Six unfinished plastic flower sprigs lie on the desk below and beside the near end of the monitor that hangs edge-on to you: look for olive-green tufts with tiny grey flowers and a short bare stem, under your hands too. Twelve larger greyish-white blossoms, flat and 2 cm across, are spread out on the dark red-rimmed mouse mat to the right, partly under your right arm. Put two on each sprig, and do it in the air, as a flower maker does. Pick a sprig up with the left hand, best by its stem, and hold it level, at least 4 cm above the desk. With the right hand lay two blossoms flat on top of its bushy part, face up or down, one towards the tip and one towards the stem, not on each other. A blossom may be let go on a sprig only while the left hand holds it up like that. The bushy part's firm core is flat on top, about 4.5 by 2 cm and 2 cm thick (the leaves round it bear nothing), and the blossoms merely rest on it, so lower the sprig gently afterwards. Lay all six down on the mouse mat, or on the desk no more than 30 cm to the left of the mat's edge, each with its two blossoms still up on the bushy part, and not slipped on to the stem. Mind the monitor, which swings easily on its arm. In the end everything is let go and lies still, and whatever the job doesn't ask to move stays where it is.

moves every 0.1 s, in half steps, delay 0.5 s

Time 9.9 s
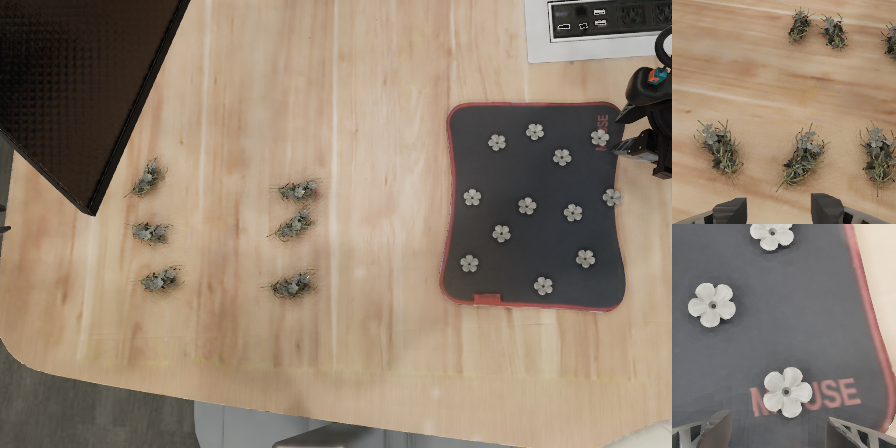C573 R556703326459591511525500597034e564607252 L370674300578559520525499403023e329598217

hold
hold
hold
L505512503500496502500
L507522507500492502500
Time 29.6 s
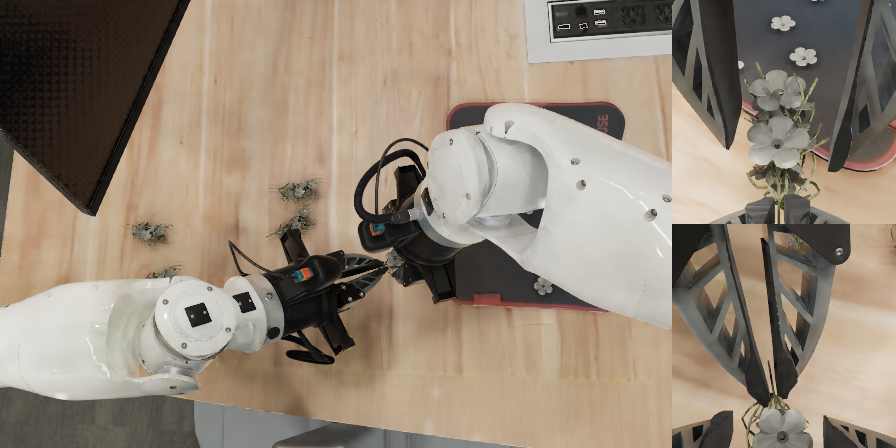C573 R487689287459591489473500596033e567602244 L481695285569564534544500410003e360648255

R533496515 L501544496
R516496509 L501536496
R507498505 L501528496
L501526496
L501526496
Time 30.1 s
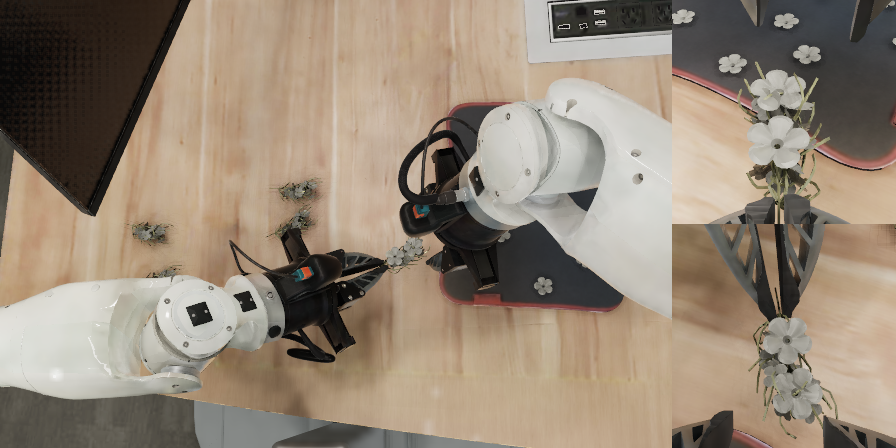C573 R498685290459590488473500596033e569602238 L481697286569564534544501410003e360648255

L501520496
L501516496
L503514495
L504512497
L503512495
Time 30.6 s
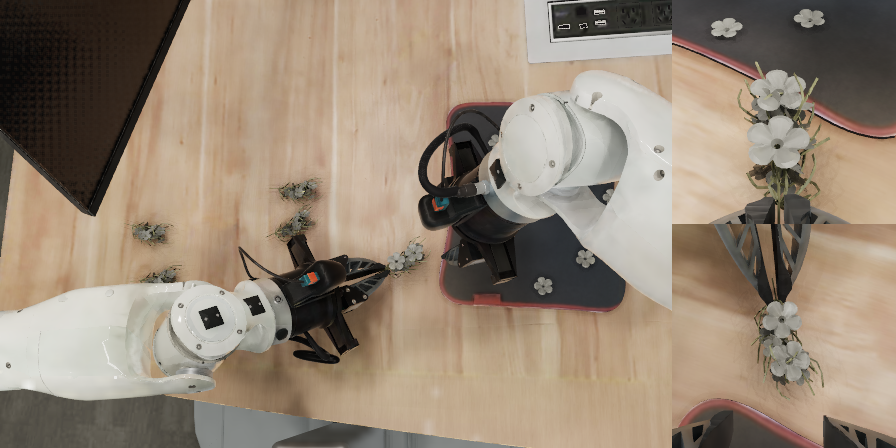C573 R501685291459591489473500596033e570602237 L481704286569564534544501410003e361649254

L501508496
L501508496
L504508497
L501508496
L503502495
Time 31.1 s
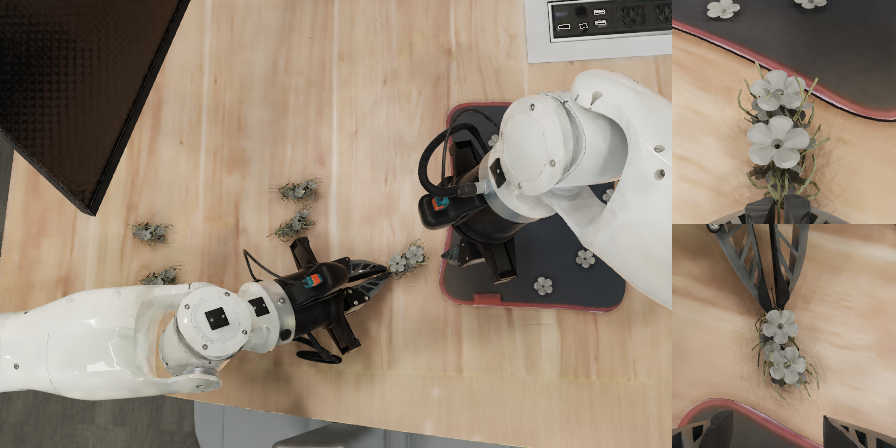C573 R501685291459591489473500596033e570602237 L481708286569564534544501410003e361650254

L501502496
L501502496
L501502496
hold
hold
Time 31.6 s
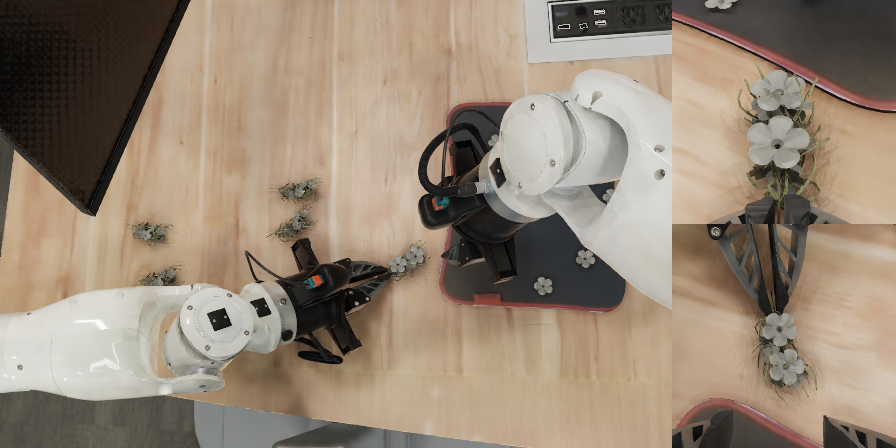C573 R501685291459591489473500596033e570602237 L481709286569564534544500410003e362650254

hold
R511504504 L502500500500502500521
R524508508500504500500 L500500500500502500521
R545516513500508500500 L500498502500500500515
R557522514498510500500
R566524515498512498500 L491492497
R566524515498510498500 L483486493
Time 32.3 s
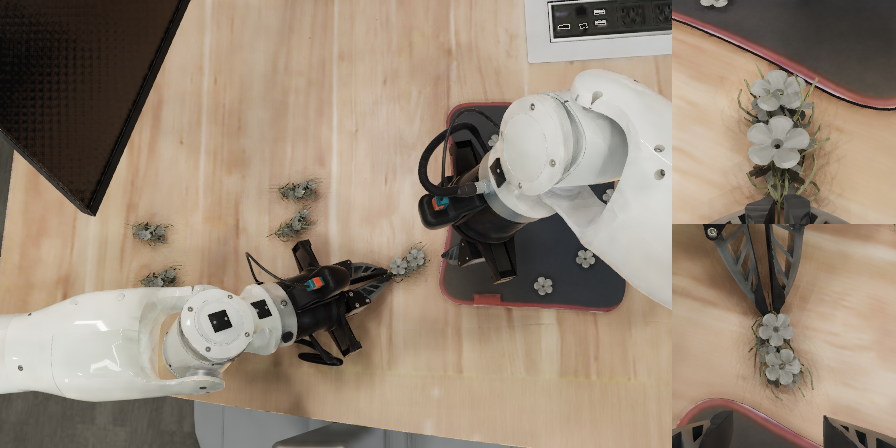C573 R501685291459591489473500596033e570602236 L481710285569564534544500410005e362650254

R563524513498510500500 L465470486500506500500
R563524513498512500500 L454456480500510500500
R540516507498508498500 L467470487500508500500
R538516508500506500500 L466478492500510500500
R549520512500508500500 L452478492500512500500
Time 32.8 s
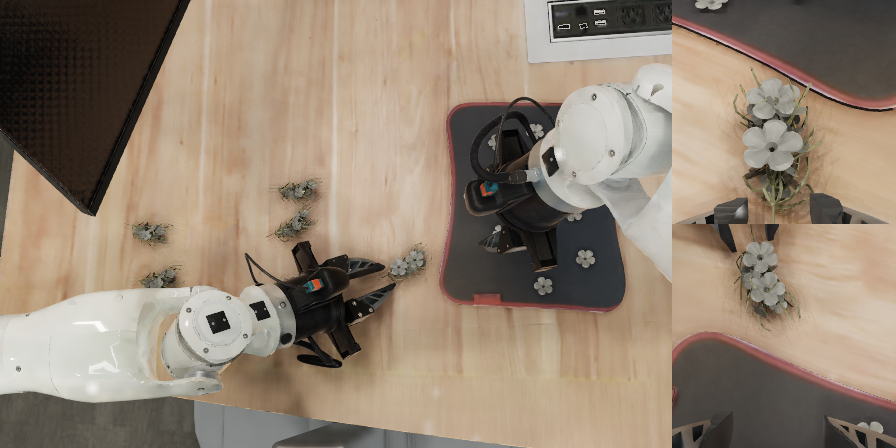C573 R513689295458591492480499598033e570602233 L481709284569564533543500410023e360649254

R564524515498512498500 L439482498500514502500
R564524515498512500500 L437490501500514502500
R564524515498510500500 L436492507502512500500
R564524515498510500500 L434494505500514500500
R564524515500512500500 L434494505500514502500
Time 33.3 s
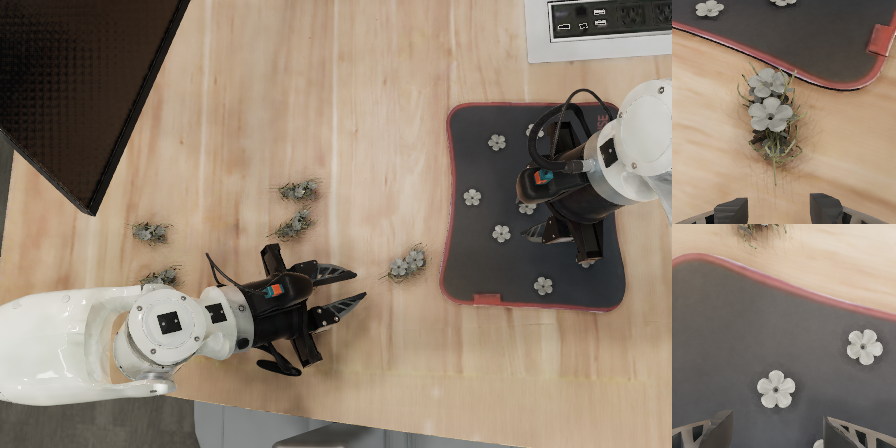C573 R526693299458591495486499599033e570602232 L471701281572564527536499407023e351641251

R565524513500512500500 L433494510502512502500
R561524514498510498500 L436500507500512502500
R555522515498510498500 L440508506500512502500
R538516510498508500500 L458508505500508500500
R527512503 L465512506500506502500
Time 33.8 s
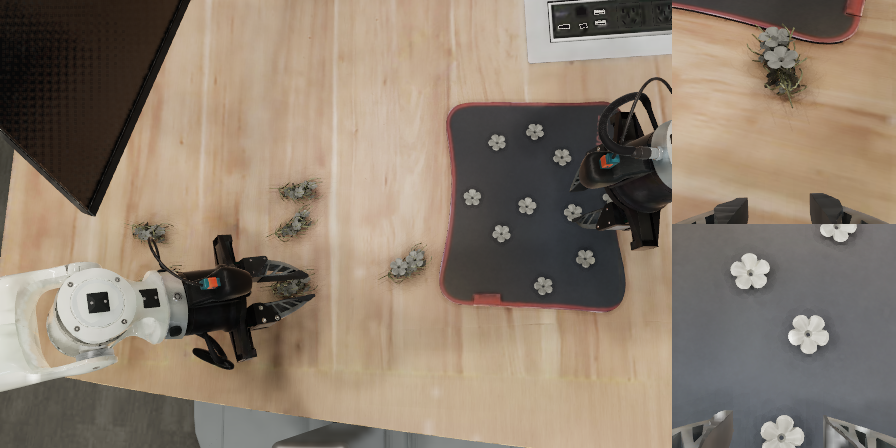C573 R542698303457590498495499600033e570603234 L456699281575564518523499403023e339628245

R516508501 L470512503500506502500
R512508500500502500500 L470514503500506500500
R508508501 L476512502
R506506501 L480510503500504502500
R504504499 L488506502
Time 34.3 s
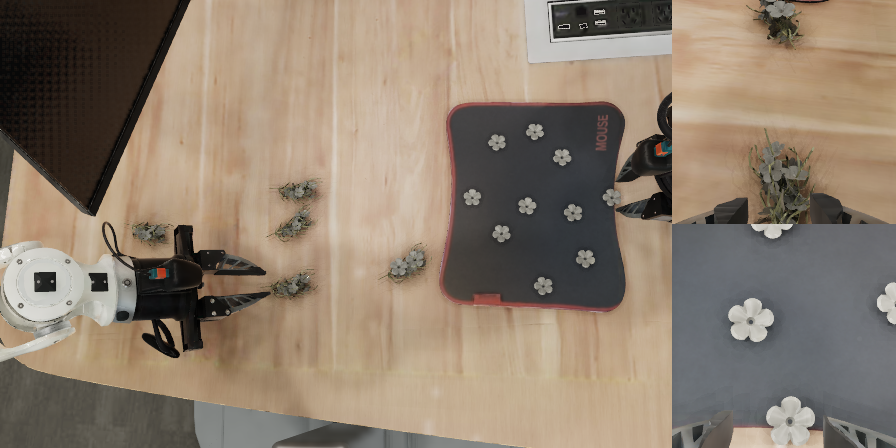C573 R555702307458591501502500600033e569604239 L443699282576564510513500401023e335620240

R502504498 L490506502
L490506500
L488508500498502500500
L488508500
L488508500500502500500
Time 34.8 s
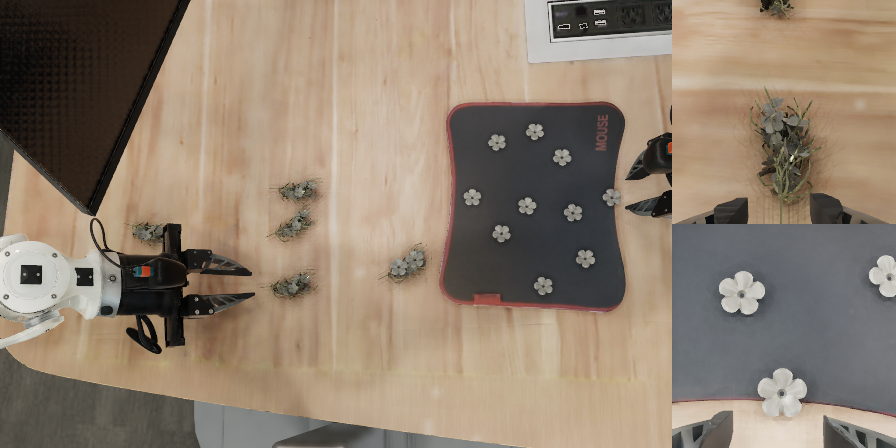C573 R558703308458591502503499600033e569604240 L438702282577564507508500400023e334618238

L494506499
L496504499
hold
hold
hold
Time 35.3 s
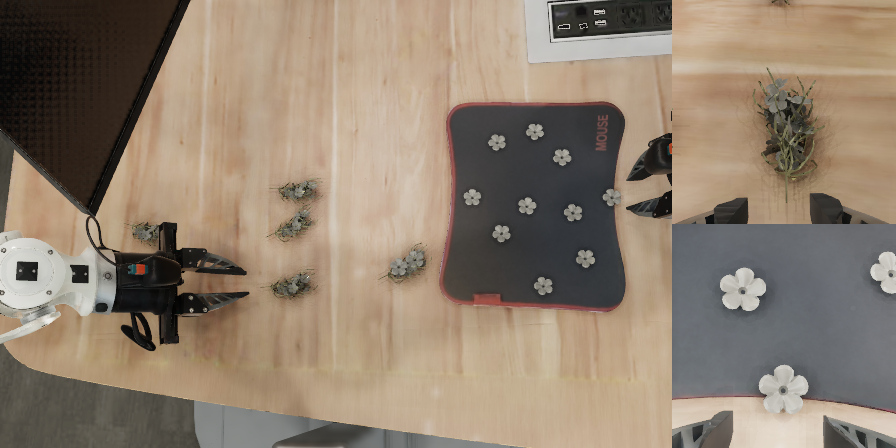C573 R558703307458591502503500600033e569604240 L436703282577564505507500400023e334618238

R494506501 L508510499
R488514502 L516516499
R482524503 L526524499500502500500
R478530502 L530530499
R484524499 L524524498
R489514498 L514516498
R494508501 L508510501
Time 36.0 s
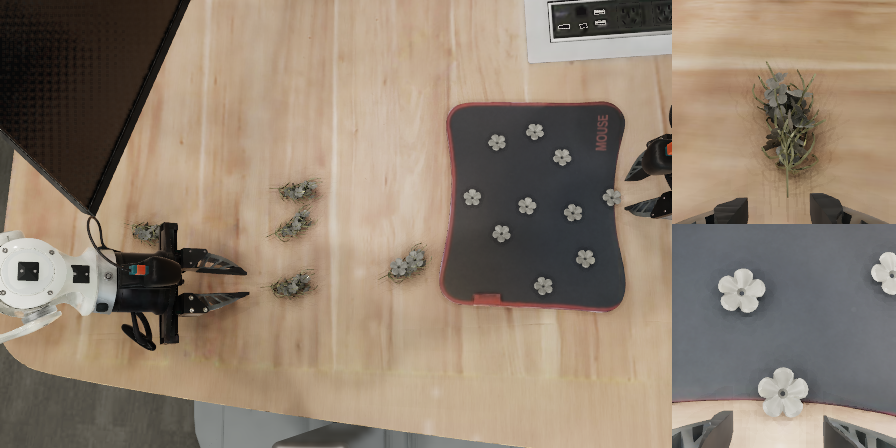C573 R557704308458591502503499600033e569605241 L436704283577564505506500400023e334619239

R494508501 L508510501
R498506500500502500467 L504506499500500502477
R500502500500502500467 L502504500498500502477
R500502498498500498480 L502500500498500500490
R502502498498500498483
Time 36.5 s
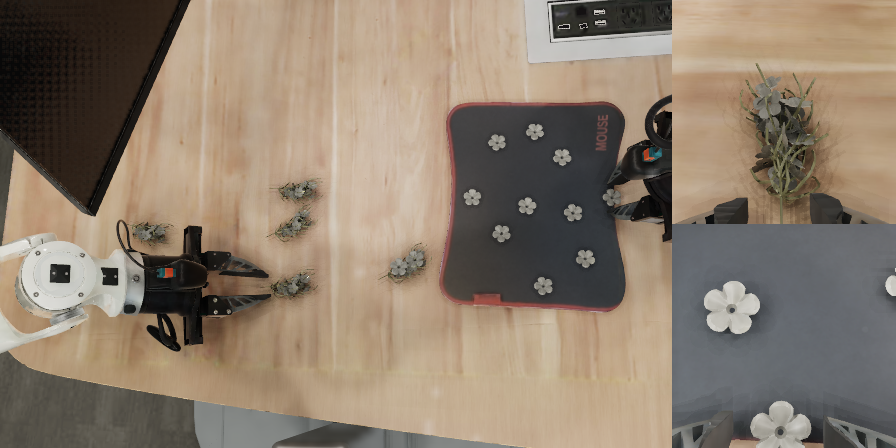C573 R554709308458591502503500600033e568606243 L442709282577564505506500400023e337624243

R502502498500500498483
R500502498500500500483
R500488498500498500490 L500488502
R502474498500496500490 L500476500
R486452500500490500490 L508456501502498500498
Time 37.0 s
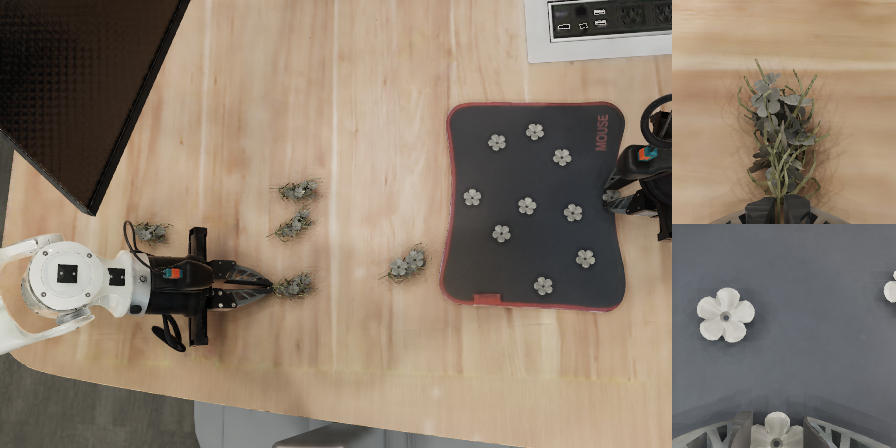C573 R553710308457590502504500600018e568606243 L442710282576564504505500400003e338625244

R468440504502484500490 L514444502502494500498
R446450505502484500490 L539468503502484498498
R438468503502486500490 L557498502502476498498
R431478498502486502490 L569506498500474498498
R433478498502486502490 L566500505498474498498
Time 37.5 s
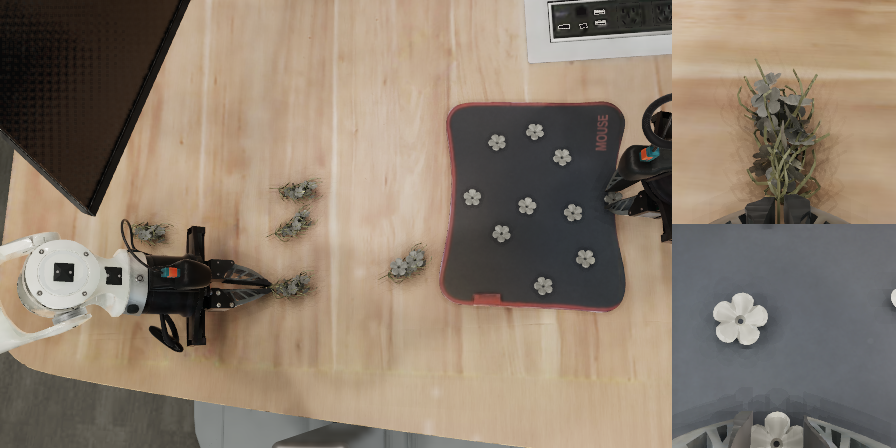C573 R553707307458591500501501600018e568605242 L443707282576565504506499400003e337624244

R433480498502486500490 L562486518500474498498
R433478499502486500490 L559478526500474498498
R431478500500486500490 L558472529500474498498
R431478500500486500490 L556472531500474498498
R431478500502484500490 L556472531500476498498
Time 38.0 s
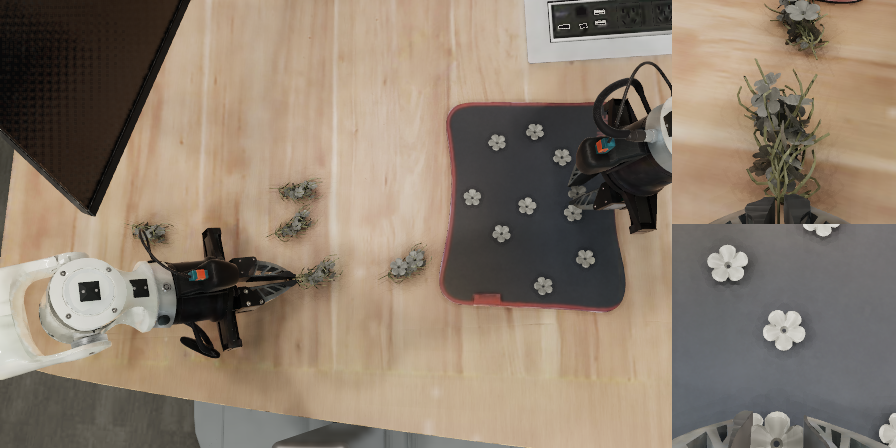C573 R539698307458591495489501599018e569603240 L453704284574565519525501403003e340628245

R433478499502484500490 L556474531500476498498
R433478499502486502490 L543480525502480498498
R433478498502486502490 L531486517500486498498
R433478498500486500490 L514494508500492500498
R437480499500488500490 L507496503
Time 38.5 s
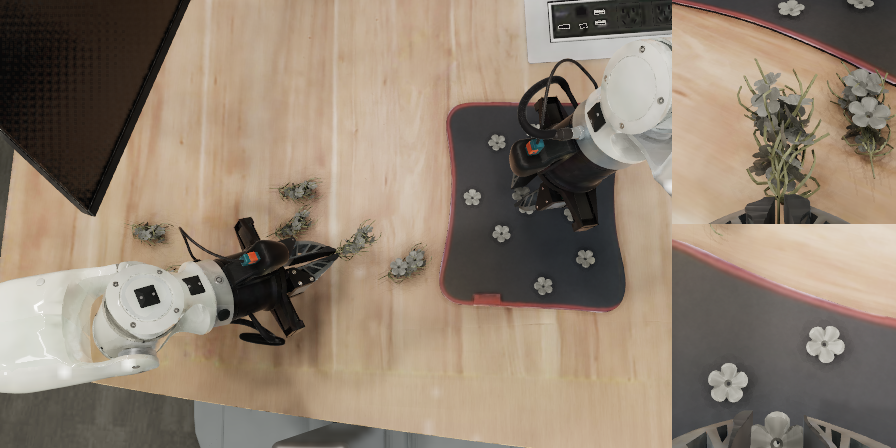C573 R522694306459591490477501597018e568602244 L467699291567565536547500412003e349640251

R458486501502492502490
R468488502502494502490
R468488502500494500490
R466486502500494500490
R474490501502494500490
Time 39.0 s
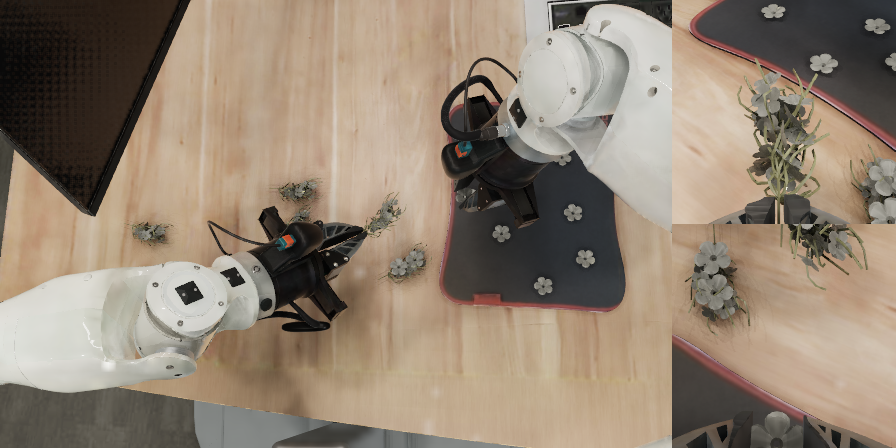C573 R505690305461591485465501594018e565601250 L475695296562564545558500419003e359648254

R480490499
R488494502
R490494504
R490494504500498500490
R488492502
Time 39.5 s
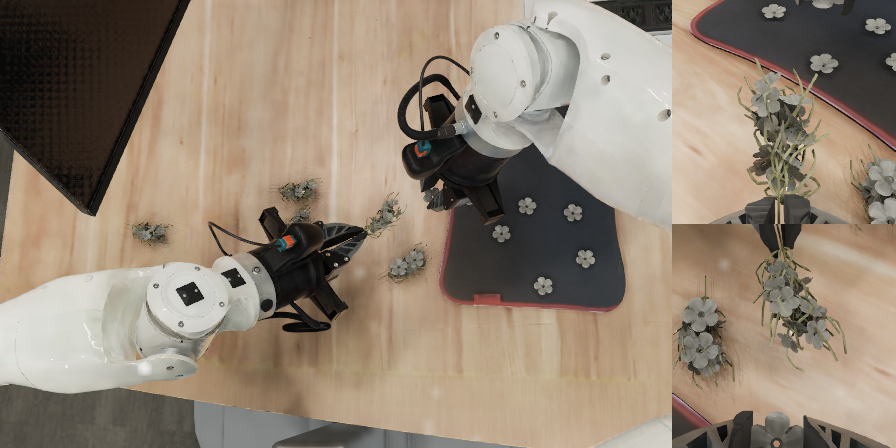C573 R497687304461591482460501592018e563601255 L475695296562564545559500419003e359648254

R488492502502498502490
R488494502
R488494502502498500490
R492494503
R496496503
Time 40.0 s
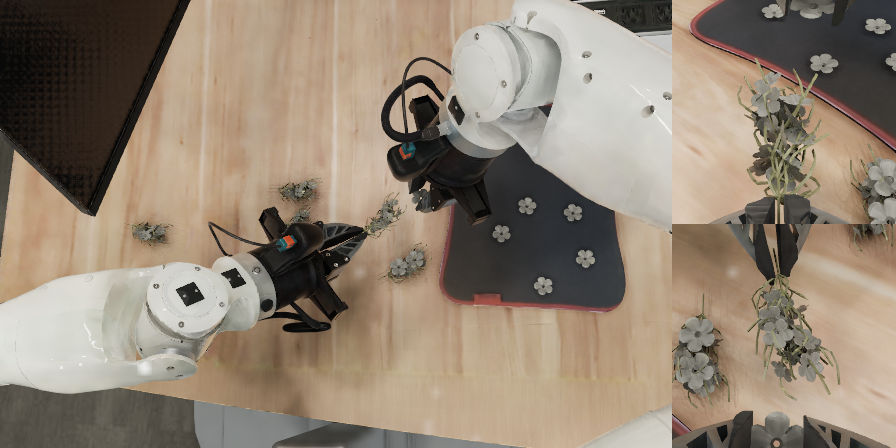C573 R494687304462591482458501591018e562600256 L475695296562564545559500419003e359648254

R500496502
R500496502
R500496502
R500496502
hold
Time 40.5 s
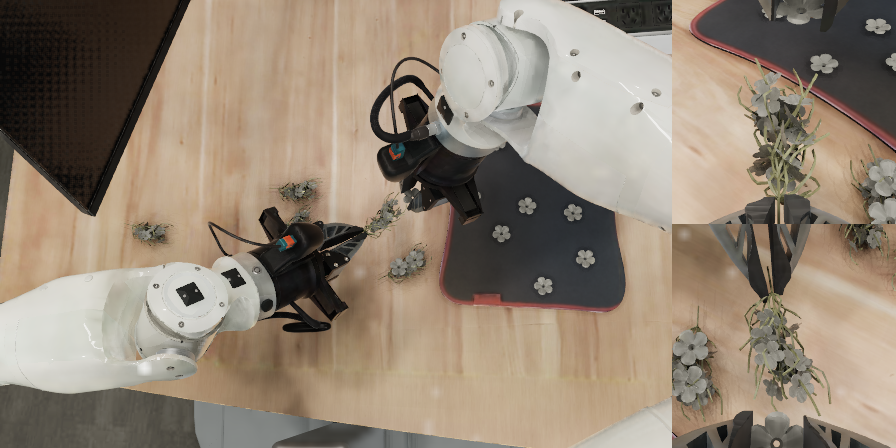C573 R492686304462591482457500590018e562600257 L475695296562564545559500419003e359648254

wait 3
R487504496
R476506492
R465514486
R462520482
R475520486
R490520492
R499514496
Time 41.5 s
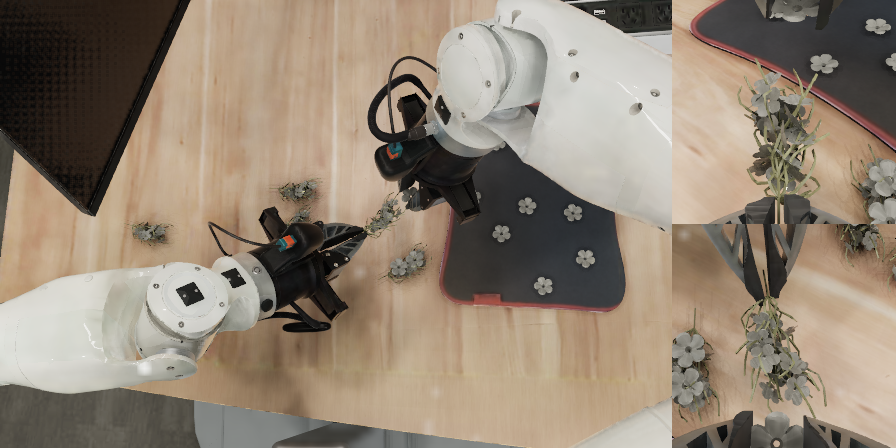C573 R490686304462591483457500591018e561600258 L475695296562564545559500419003e359648254

R500506498
R500502500498500500516
R500502500498500500516
R500502498500500500513
hold
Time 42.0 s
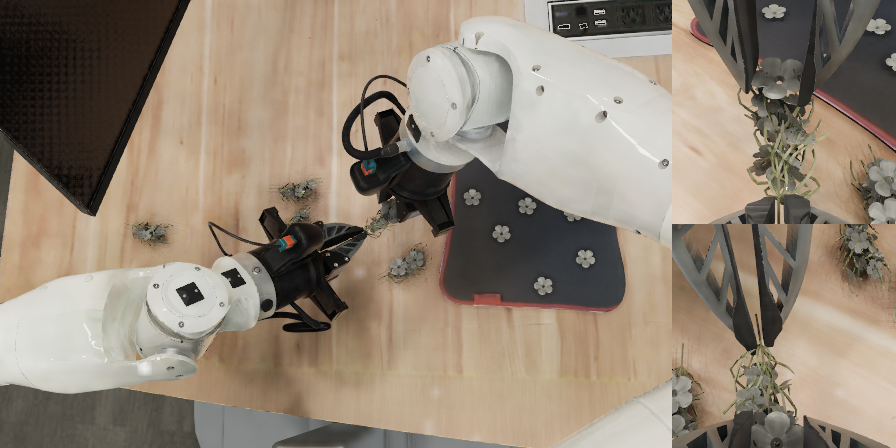C573 R485689302462591482457500590018e560601260 L475695296562564545559500419003e359648254

hold
hold
hold
hold
hold
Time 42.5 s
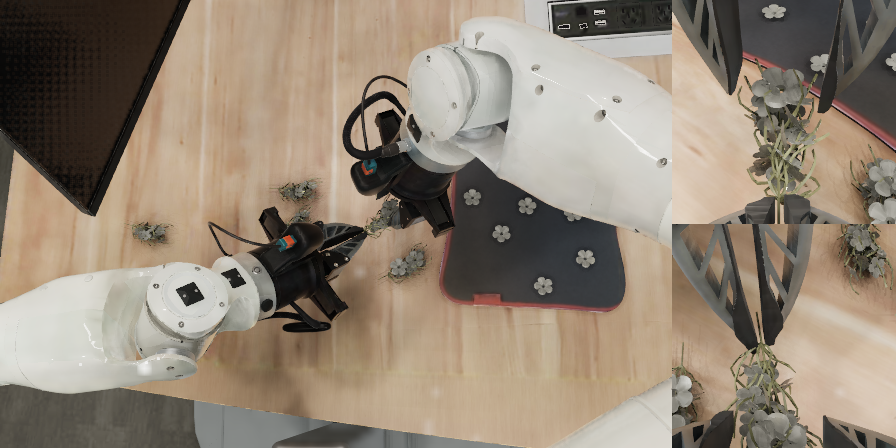C573 R485690302462591482457500590033e560601260 L475695296562564545559500419003e359648254

R502488502
R502474502
R524472510
R548478518
R561498524
R561512524
R558528518
R553540515
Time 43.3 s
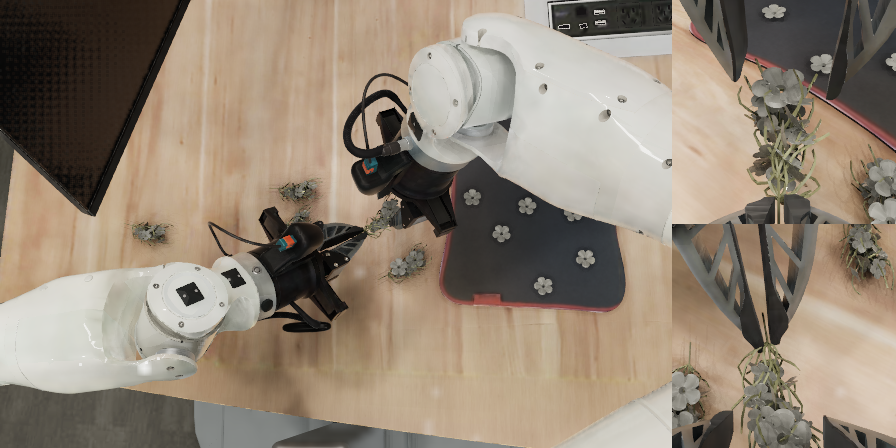C573 R486687302462591482457500590033e560601259 L475695296562564545559500419003e359648254

R549546514
R545544513
R528528509
R522522508
R520522509
